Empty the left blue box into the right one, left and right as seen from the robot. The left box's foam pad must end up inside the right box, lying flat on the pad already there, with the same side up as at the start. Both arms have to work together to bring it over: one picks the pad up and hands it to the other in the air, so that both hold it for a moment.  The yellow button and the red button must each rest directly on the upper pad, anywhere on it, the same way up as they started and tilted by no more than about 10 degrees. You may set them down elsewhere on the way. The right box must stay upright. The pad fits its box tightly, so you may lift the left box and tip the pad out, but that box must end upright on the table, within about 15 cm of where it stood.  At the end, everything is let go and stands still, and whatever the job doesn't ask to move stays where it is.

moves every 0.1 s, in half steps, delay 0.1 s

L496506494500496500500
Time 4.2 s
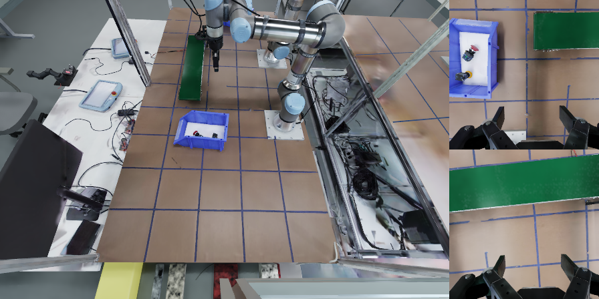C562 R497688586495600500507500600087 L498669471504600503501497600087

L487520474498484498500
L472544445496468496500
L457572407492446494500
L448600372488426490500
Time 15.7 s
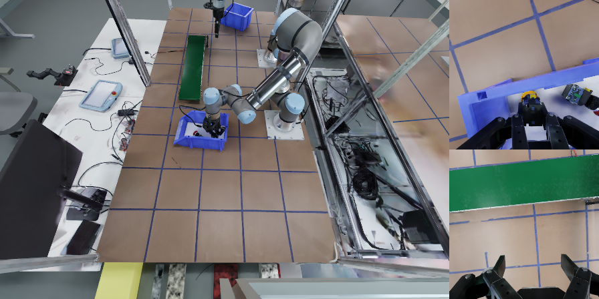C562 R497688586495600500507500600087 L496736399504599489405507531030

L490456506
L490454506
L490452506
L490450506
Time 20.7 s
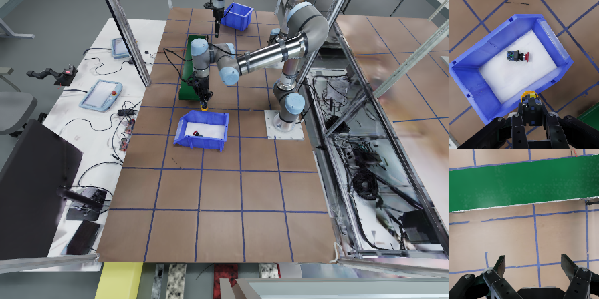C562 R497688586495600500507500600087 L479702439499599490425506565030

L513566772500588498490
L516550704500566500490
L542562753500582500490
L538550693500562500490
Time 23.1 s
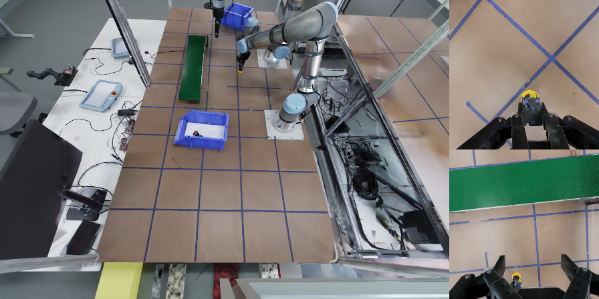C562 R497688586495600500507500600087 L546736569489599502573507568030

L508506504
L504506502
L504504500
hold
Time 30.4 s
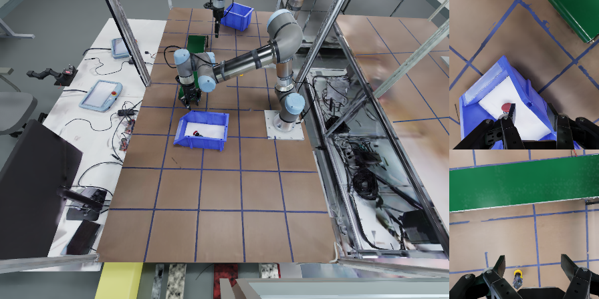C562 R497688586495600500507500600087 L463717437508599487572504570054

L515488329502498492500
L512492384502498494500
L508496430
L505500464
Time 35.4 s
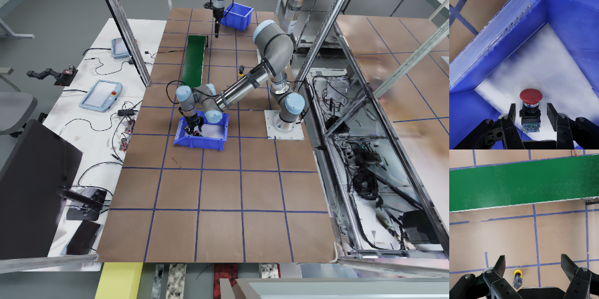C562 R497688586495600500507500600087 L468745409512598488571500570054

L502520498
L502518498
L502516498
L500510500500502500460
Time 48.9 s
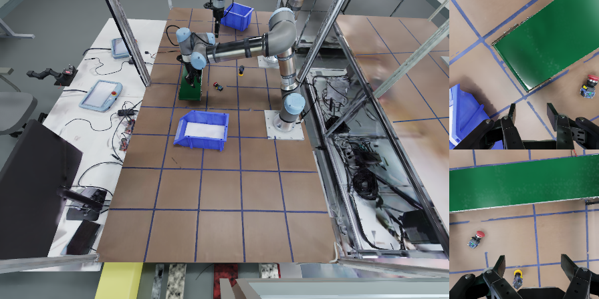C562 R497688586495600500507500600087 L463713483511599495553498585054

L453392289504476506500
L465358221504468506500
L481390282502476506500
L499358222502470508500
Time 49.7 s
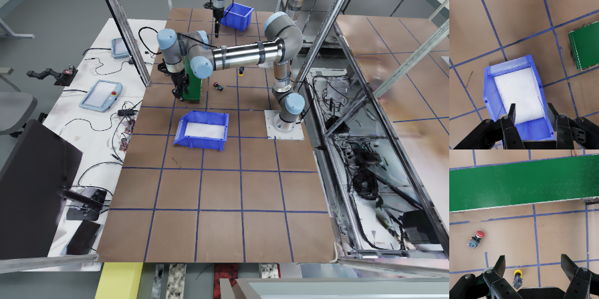C562 R497688586495600500507500600087 L456683425506600500533498594054

L550402316500478504500
L575382287500474506500
L595374279500472506500
L582398321500478506500
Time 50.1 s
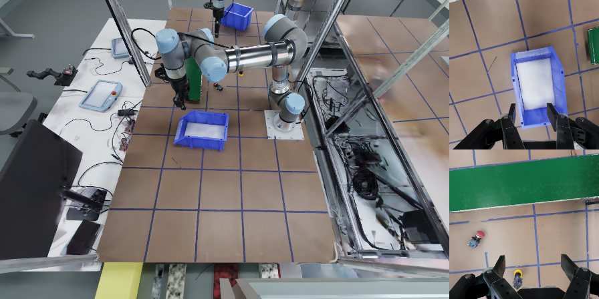C562 R497688586495600500507500600087 L462670400504600501523499597054

L593398327498478506500
L587410353498480506500
L574428384498484504500
L553450418498488502500
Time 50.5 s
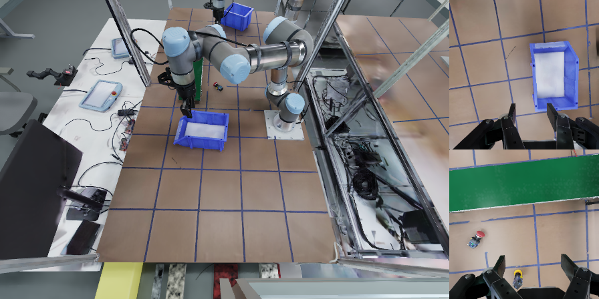C562 R497688586495600500507500600087 L473657378501600500513499599054

L534470451500494502500
L519484473
L512492488
L506496494
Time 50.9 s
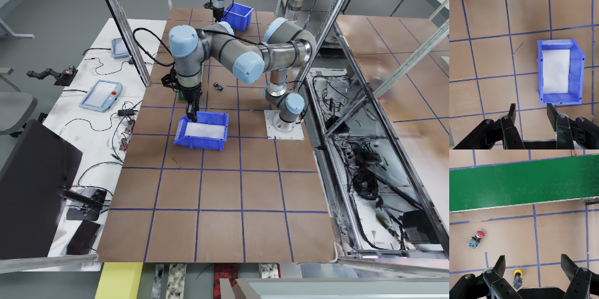C562 R497688586495600500507500600087 L478653371500600500510500600054

L504498496
hold
hold
hold
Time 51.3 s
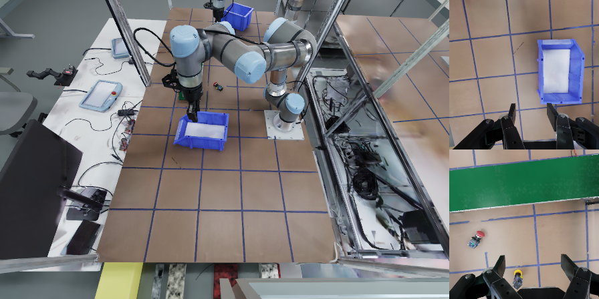C562 R497688586495600500507500600087 L478652370500600500510500600054

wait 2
R494498494
R473496477502500502500
R442492446506500504500
R407490407510500508500
R373492358512500514500
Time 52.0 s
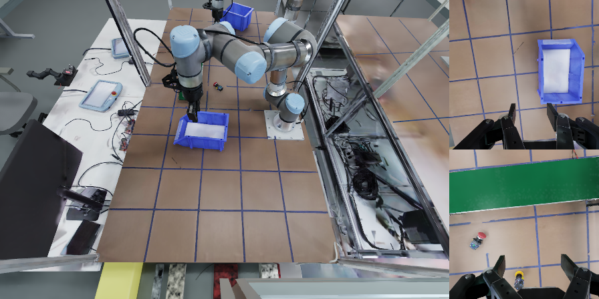C562 R494688583494600501507499600087 L478652370500600500510500600054

R350498305515500518500
R377500332513500516500
R373512288513500520500
R378526240511500524500
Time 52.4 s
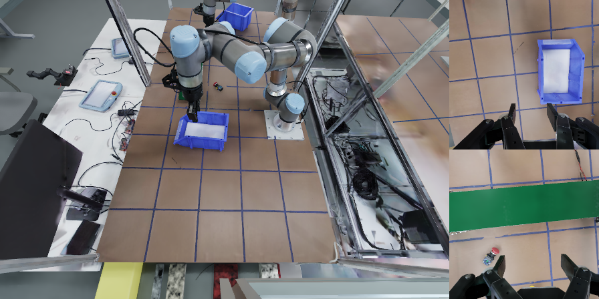C562 R479687565488599507508494600087 L478652370500600500510500600054

R405526281509500520500
R413542227507500524500
R443536292505500518500
R454552235503500524500
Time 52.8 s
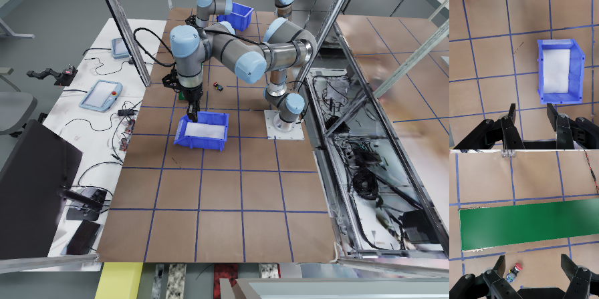C562 R466690536480597511508491599087 L478652370500600500510500600054

R471542295503500518500
R488562234501500524500
R495550294501500518500
R518570239497500524500
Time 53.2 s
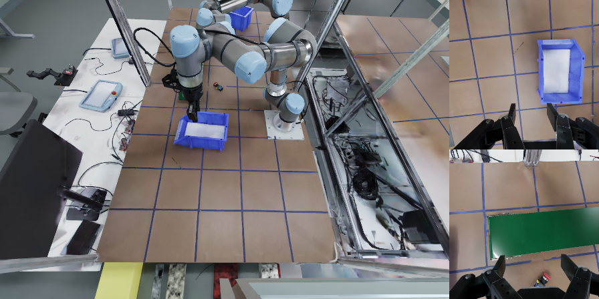C562 R461696508471595512509490599087 L478652370500600500510500600054

R520556299497500518500
R546574252495498522500
R540558311495498516500
R567574276493498520500
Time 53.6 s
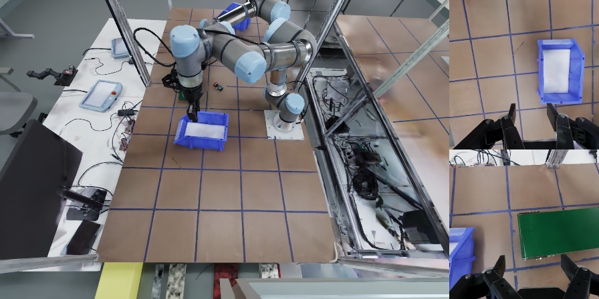C562 R464703481463592511510492599087 L478652370500600500510500600054

R588586261491500522500
R576570307493500518500
R588574309493500518500
R587568335493500516500
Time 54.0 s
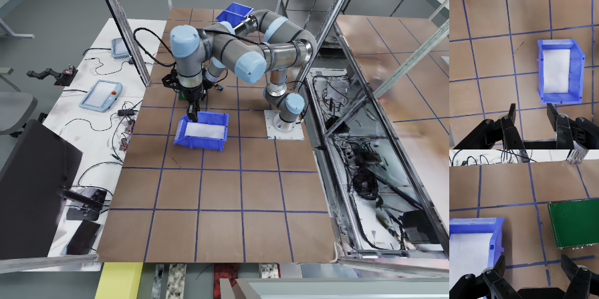C562 R472712455456589508510496599087 L478652370500600500510500600054

R574556368492500512500
R555540408494500508500
R534526445496500504500
R519514471
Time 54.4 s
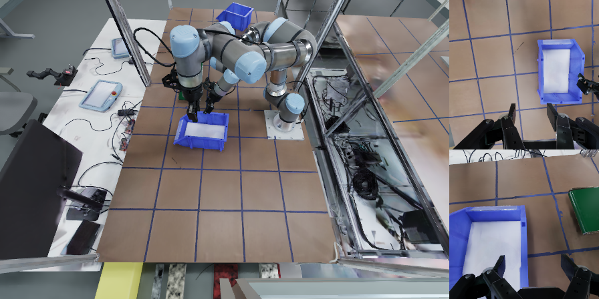C562 R481718439451587505510499600087 L478652370500600500510500600054

R510508486
R504504494
R502504496
hold
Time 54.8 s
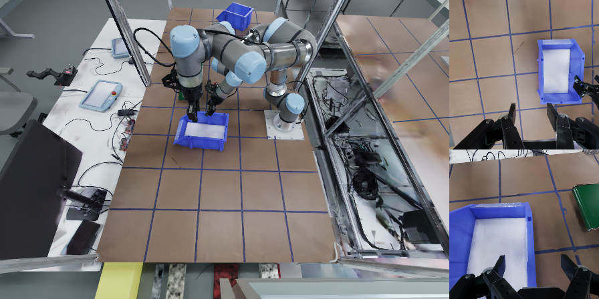C562 R482720436451587505510500600087 L478652370500600500510500600054

hold
hold
hold
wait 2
R498500502500500500466
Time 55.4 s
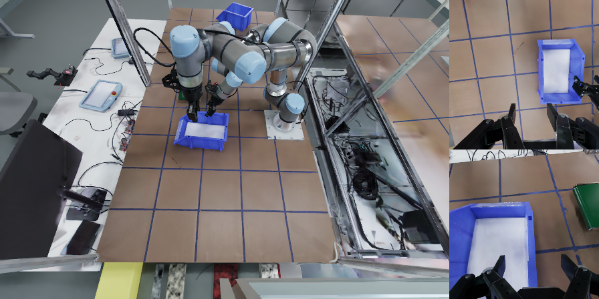C562 R483720436451587505510500600087 L478652370500600500510500600054

R498504502500500500466
R498506502500500500466
R496508500
R496508500500500500477
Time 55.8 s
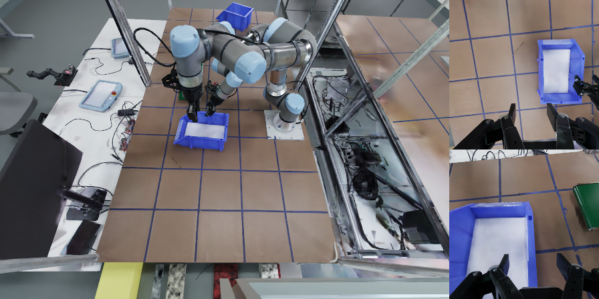C562 R483720436451587505510500600070 L478652370500600500510500600054

R496510500500498500491
R496512500
R496510500
R496512502
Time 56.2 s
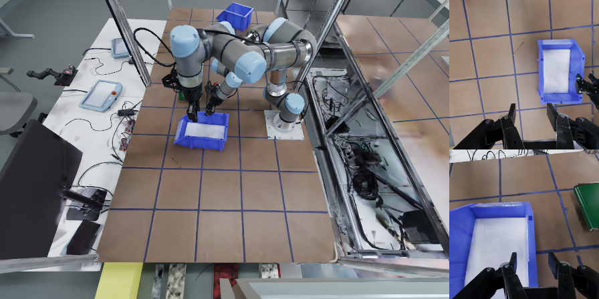C562 R482721436450587505509500600053 L478652370500600500510500600054

R496512502
R496512500
R496512500
R496514500
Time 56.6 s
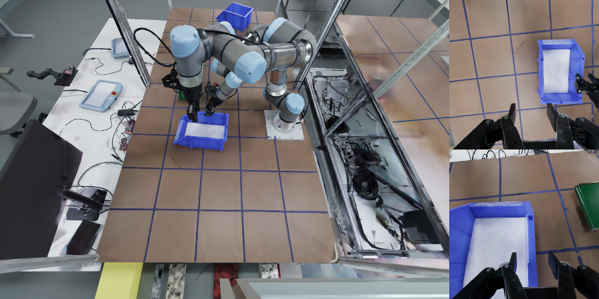C562 R482722436450587504509500600053 L478652370500600500510500600054

R494516500
R492516500
R490518502
R492518502
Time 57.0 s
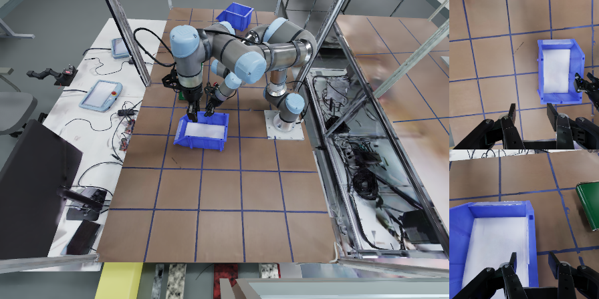C562 R481724436450587504509500600053 L478652370500600500510500600054

R492516502
R492516502
R492516502
R492516500
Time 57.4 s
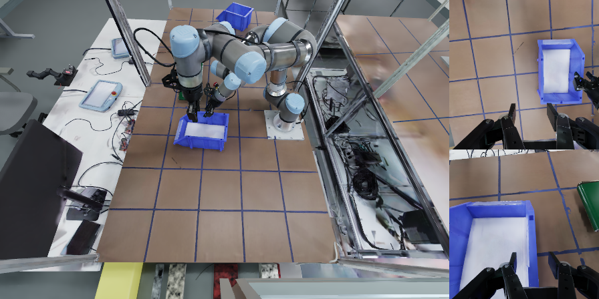C562 R480725436450587504509500600053 L478652370500600500510500600054

R492514500
R494512500
R494510500
R494508500
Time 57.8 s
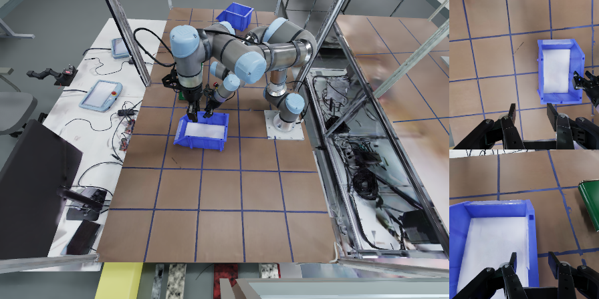C562 R480727436451587505509500600053 L478652370500600500510500600054

R494508500
R494508500
R494508500
R494506500
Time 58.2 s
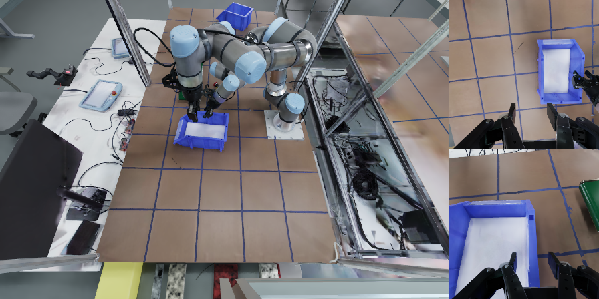C562 R479728436451587505509500600053 L478652370500600500510500600054

R494506500
R496506500
R496506500
R496506500
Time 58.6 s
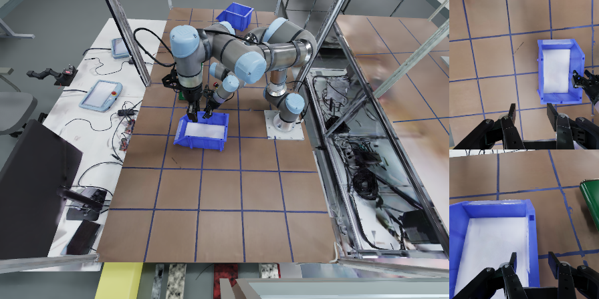C562 R479729436451587505509500600053 L478652370500600500510500600054

R496508500
R496508500
R496506500500500500460
R498504500500500500460
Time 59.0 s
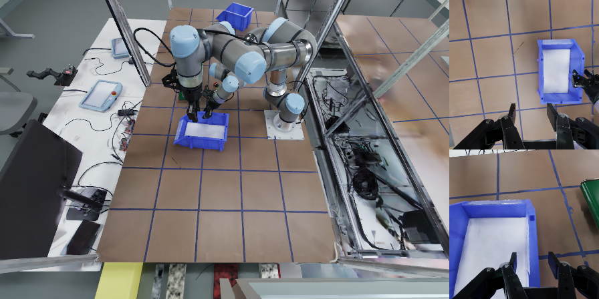C562 R478729436450587504509500600053 L478652370500600500510500600054

R498502500500500500460
hold
R498500500500500500460
R498500500500500500470
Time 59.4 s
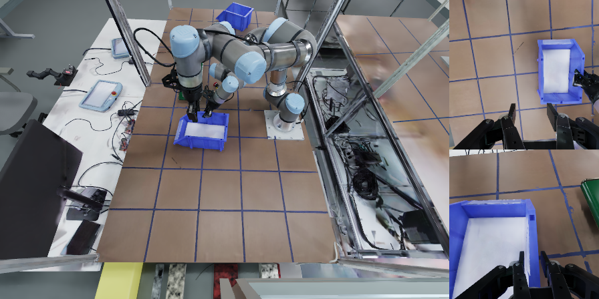C562 R478730436451587505509500600022 L478652370500600500510500600054

R498500500500500500484
R500500500500500500486
R500500500500500500486
R500500500500500500486
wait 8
R500488500498500500490
R500476500494500500490
R500464500492500500490
R500458498476500503490
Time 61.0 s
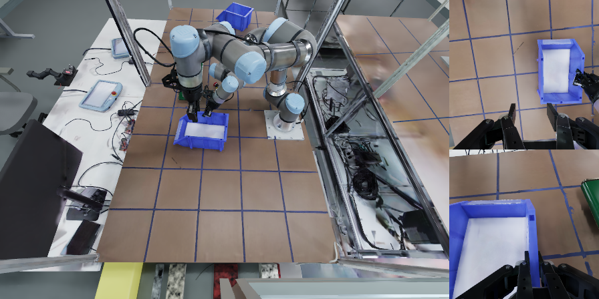C562 R478730436451587504509500600013 L478652370500600500510500600054

R500454496462500505490
R500456496450500506490
R500456496442500506490
R500458496438500506490
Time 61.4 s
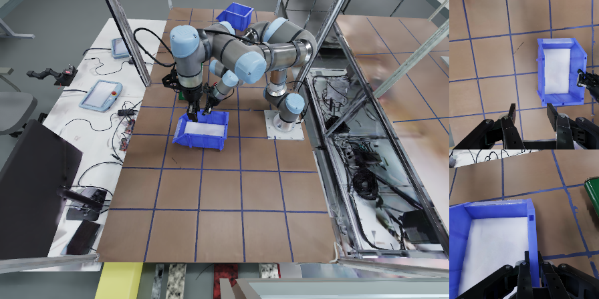C562 R478726436450586493509513599013 L478652370500600500510500600054

R500456496436500508490
R502456496434500508490
R502456498434500508490
R502450498434500506490
